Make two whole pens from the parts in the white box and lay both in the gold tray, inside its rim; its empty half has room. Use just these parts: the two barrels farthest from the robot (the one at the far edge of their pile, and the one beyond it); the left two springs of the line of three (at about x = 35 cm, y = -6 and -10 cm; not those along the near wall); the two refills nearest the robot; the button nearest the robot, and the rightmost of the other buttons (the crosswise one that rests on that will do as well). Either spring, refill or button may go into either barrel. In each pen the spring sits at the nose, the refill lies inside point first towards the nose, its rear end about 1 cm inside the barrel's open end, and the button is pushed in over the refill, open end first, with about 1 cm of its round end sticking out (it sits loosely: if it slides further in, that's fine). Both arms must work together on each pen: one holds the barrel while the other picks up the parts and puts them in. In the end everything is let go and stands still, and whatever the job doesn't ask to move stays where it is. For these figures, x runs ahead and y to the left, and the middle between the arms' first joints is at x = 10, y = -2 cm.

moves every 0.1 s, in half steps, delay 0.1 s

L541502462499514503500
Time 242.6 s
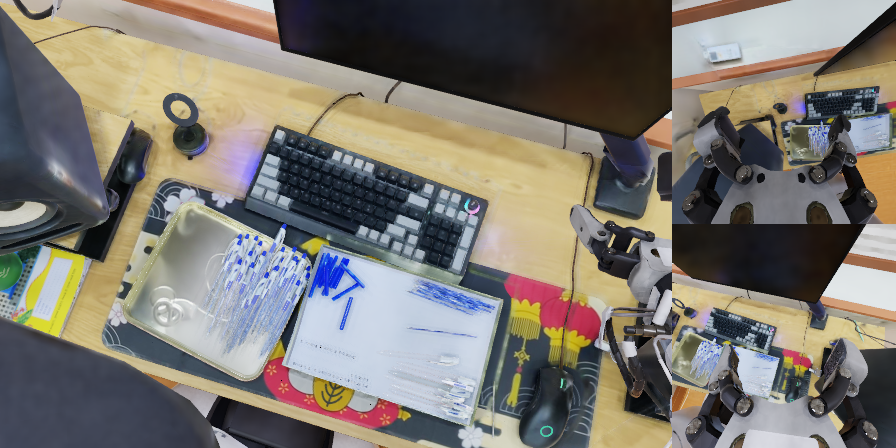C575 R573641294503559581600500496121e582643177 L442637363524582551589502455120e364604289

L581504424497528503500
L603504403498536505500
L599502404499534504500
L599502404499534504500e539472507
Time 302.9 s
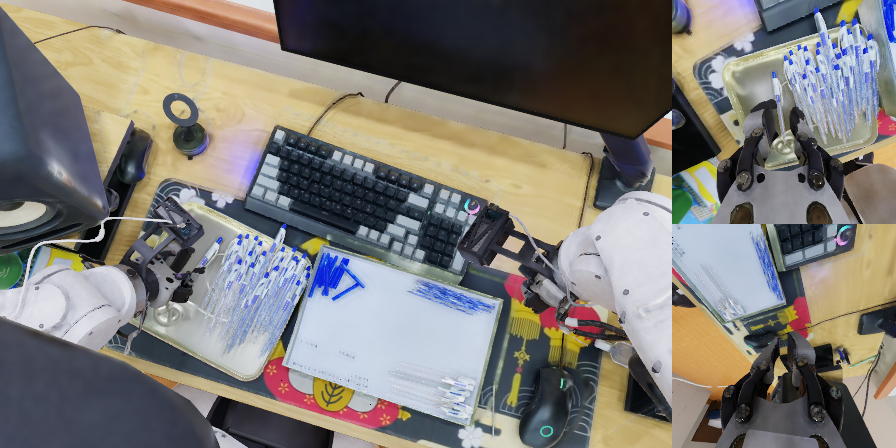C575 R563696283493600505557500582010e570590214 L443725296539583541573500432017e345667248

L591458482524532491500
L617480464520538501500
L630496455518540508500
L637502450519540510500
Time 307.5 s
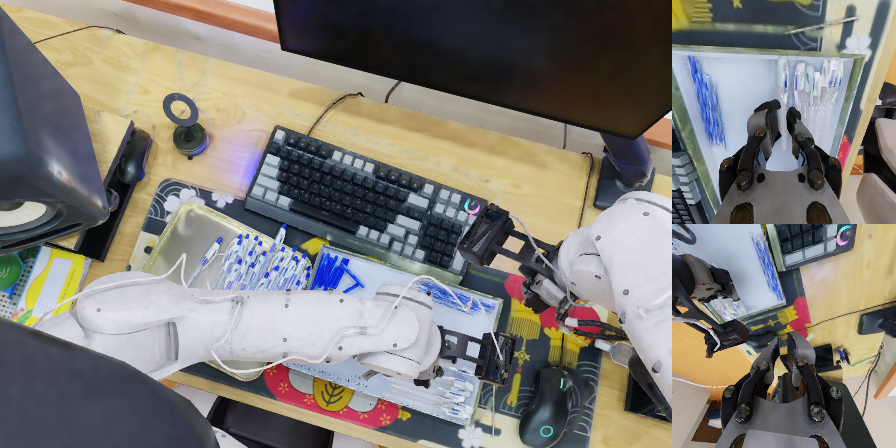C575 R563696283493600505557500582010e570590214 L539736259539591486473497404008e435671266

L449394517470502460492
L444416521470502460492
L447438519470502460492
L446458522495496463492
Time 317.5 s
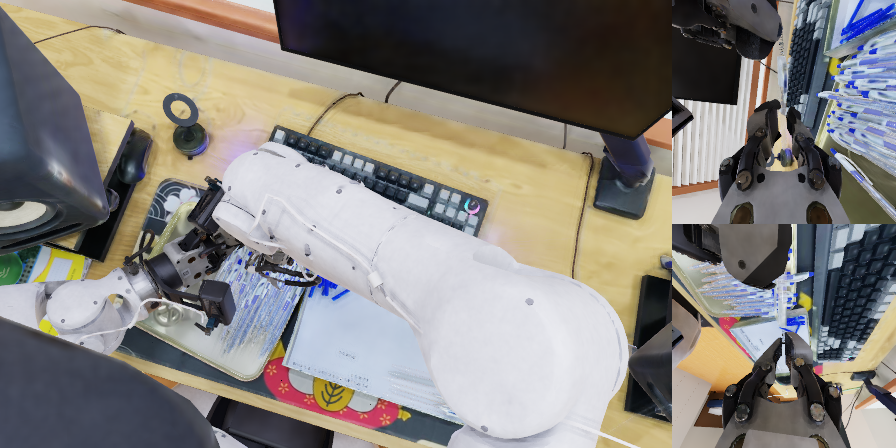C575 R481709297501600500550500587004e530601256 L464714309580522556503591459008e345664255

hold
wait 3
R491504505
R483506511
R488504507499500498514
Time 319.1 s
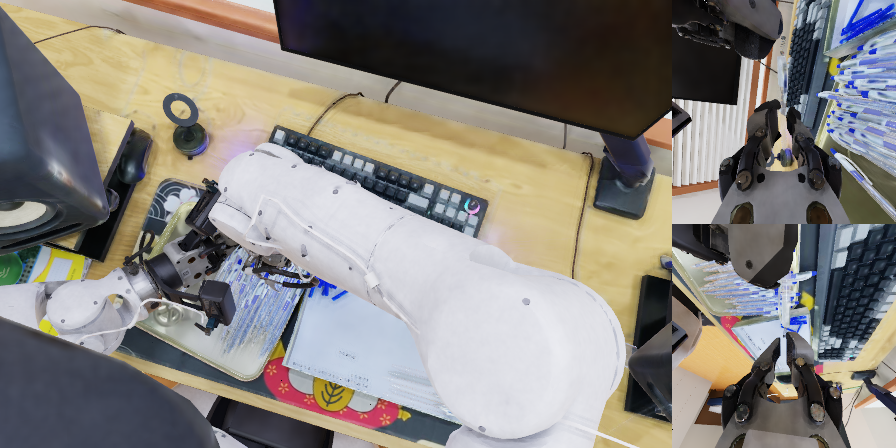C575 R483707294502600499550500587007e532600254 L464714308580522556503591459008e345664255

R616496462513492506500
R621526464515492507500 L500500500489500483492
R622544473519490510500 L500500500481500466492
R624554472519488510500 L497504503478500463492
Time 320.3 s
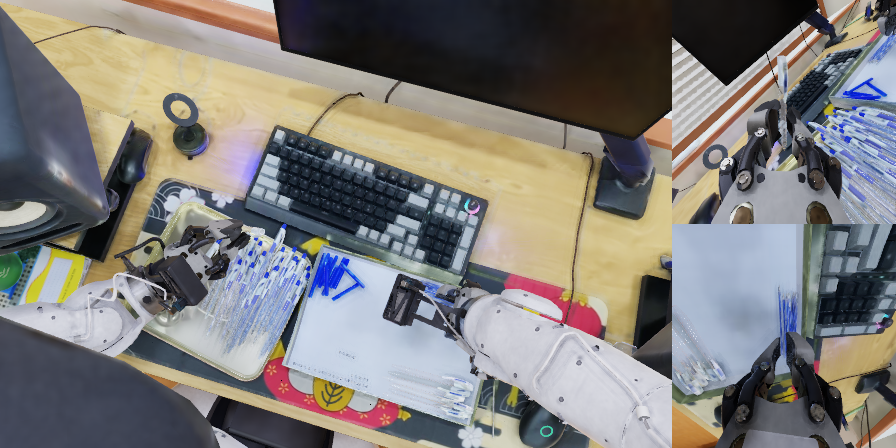C575 R542733281484594529534478591007e574608225 L464713309584492553548556433008e350673250

hold
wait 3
R500514500
R500528500
R499530498
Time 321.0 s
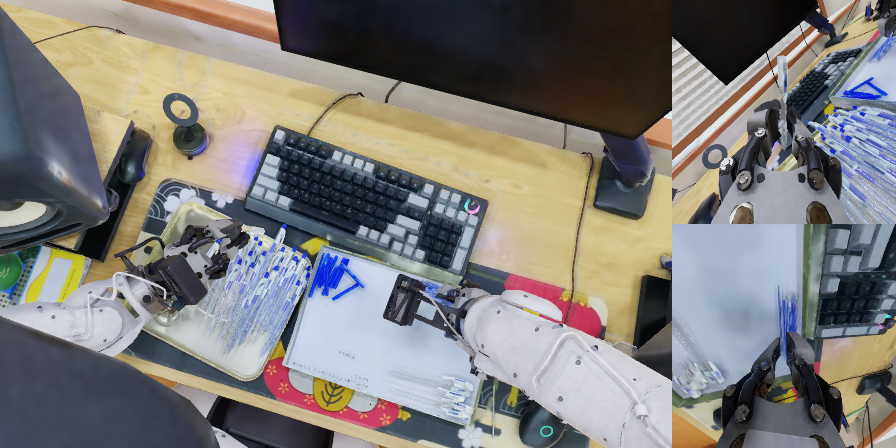C575 R542735282484594529535477591007e574609225 L464714309584492553548556432008e351673250

R497524499
R498514501
R498508501
R499506503
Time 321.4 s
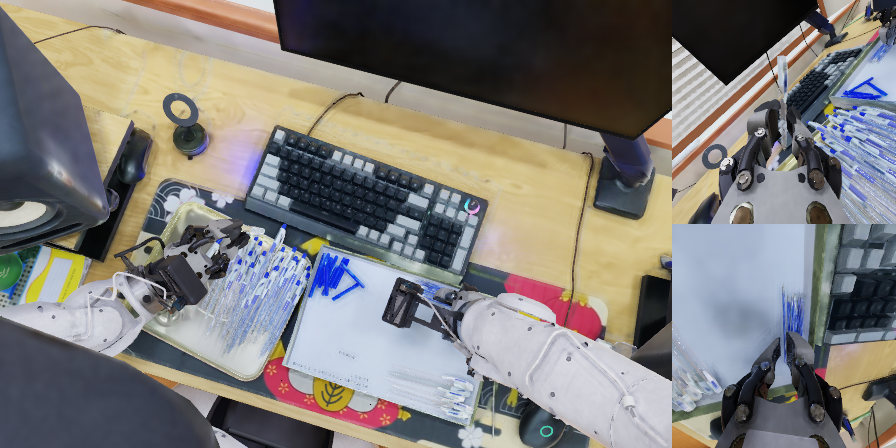C575 R542739281484594529535478591007e574612227 L464714309584492553548556432008e351673250

R498504501
R499502498
R496502495
R494502489
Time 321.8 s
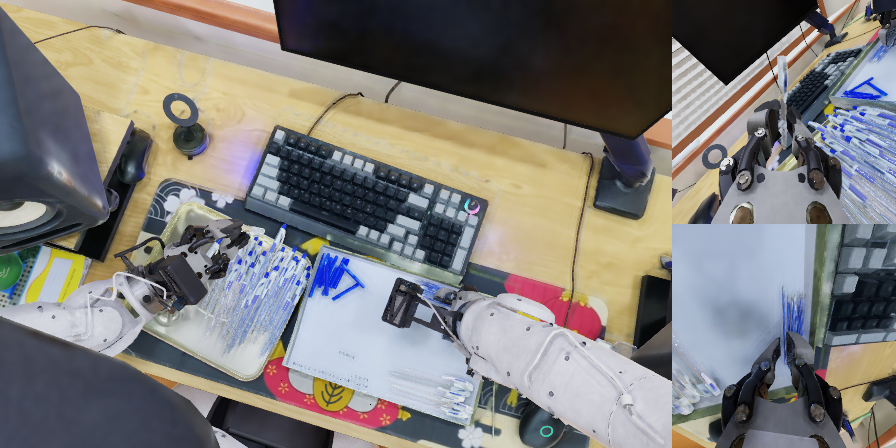C575 R542740281484594529535477591007e574613228 L464714309584492553548556432008e351673250

R495502485
R498500484487500505500
R498500484477500508500
R501496497476500509500
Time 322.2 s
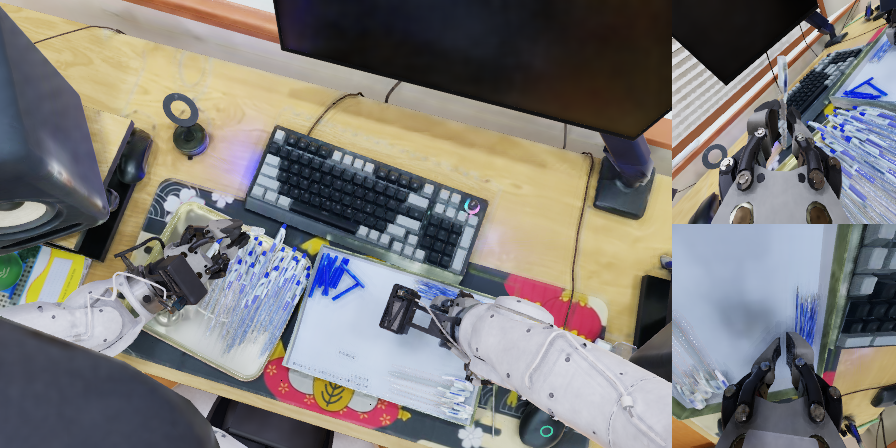C575 R541740278481596523535485592007e573613228 L464714309584492553548556432008e351673250

R498496501476500509500
R537498495481500494500
R573498484488500483500
R560498484493500488500
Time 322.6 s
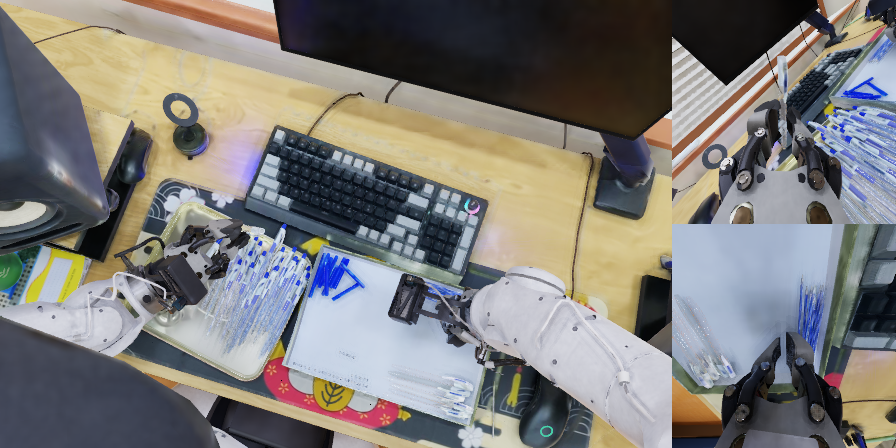C575 R545740276480598507535500594007e571612231 L464714309584492553548556432008e351673250

R531498493
R512500498
R506500500
hold
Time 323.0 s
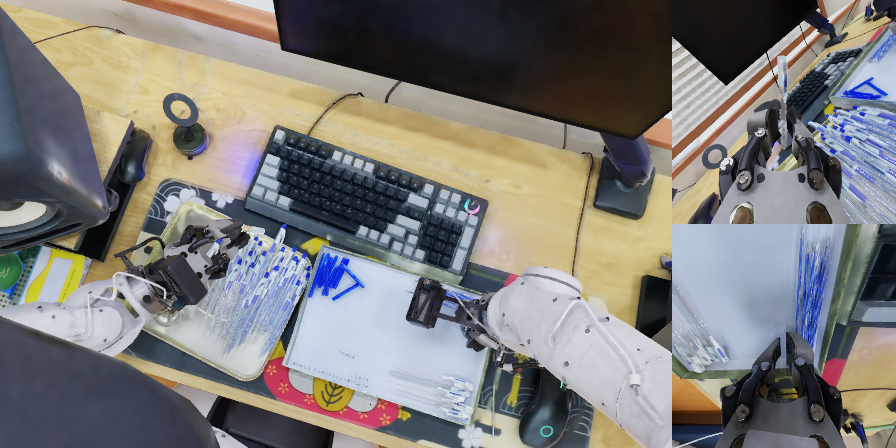C575 R551740274484599506535500594007e572611230 L464714309584492553548556432008e351673250

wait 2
R483492511514500503500
R463486522529500509500
R453492528531498504500
R455500535531500493500
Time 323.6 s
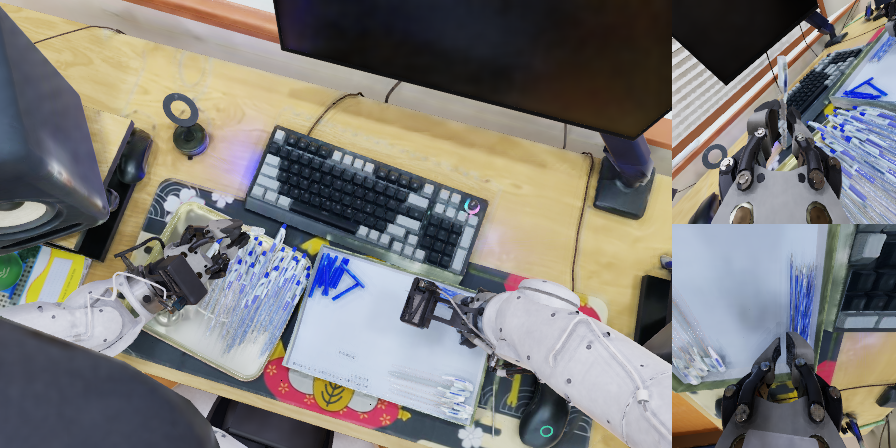C575 R547738278482596519535488593007e573611227 L464714309584492553548556432008e351673250

R469506520518498496500
R482510498
R496510499
R496508501
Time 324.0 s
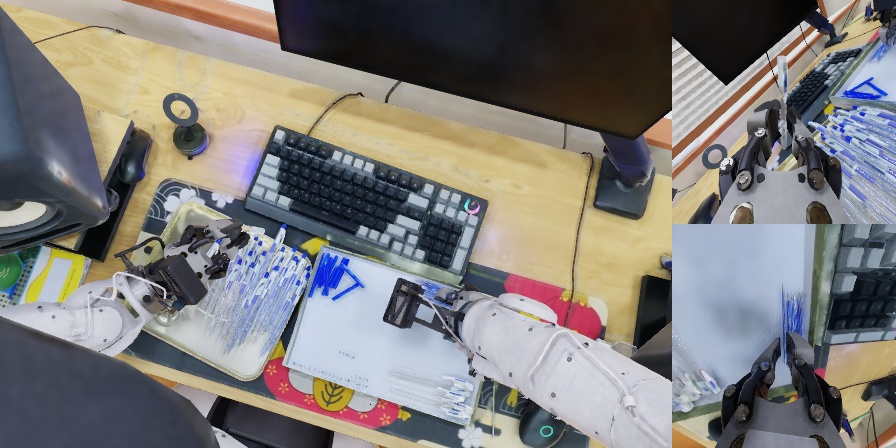C575 R542739281484594529534478591007e574613227 L464714309584492553548556432008e351673250

R496504501
R498504501
R497502499
R497502497
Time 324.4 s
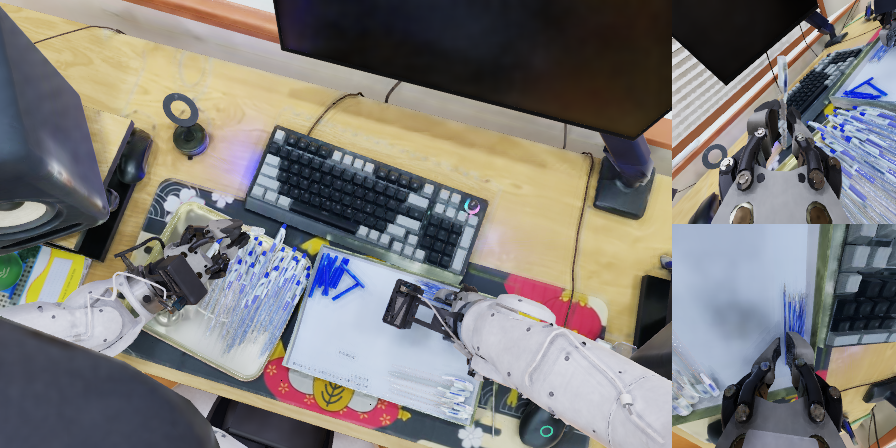C575 R542740281484594529534478591007e574613228 L464714309584492553548556432008e351673250

R495500491
R493500486
R494500483487502505500
R495500485477502508500
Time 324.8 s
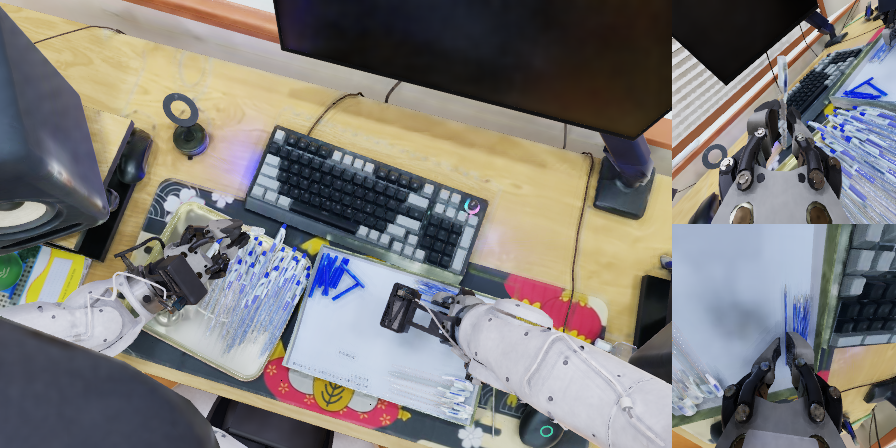C575 R541740279483595528534480592007e574613228 L464714309584492553548556432008e351673250

R497500492475500507500
R496500495473498508500
R498500501485500505500
R499500504
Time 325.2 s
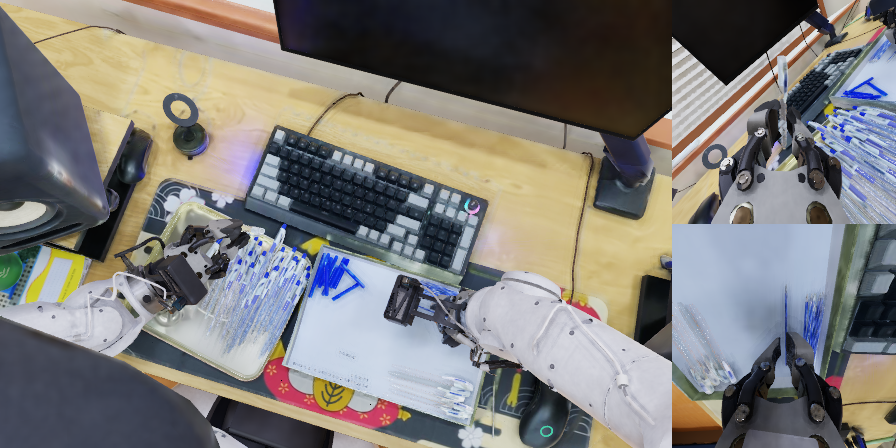C575 R541740277477597511535498594007e572613231 L464714309584492553548556432008e350673250

hold
hold
R509500501497500499500 L500500500511500517492
R520498501495502498500 L500502500521500533492
R538498493495502493500 L500496500524500538492
